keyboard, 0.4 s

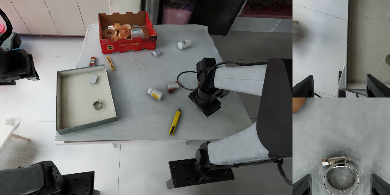R 273 537 337, 28 94 19, 54 1 -84, 66. L -334 347 292, -11 94 31, 94 0 34, 59. Camera 556, 5 82 57, 100 -6 0

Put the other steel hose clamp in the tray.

R> x41 L> x1
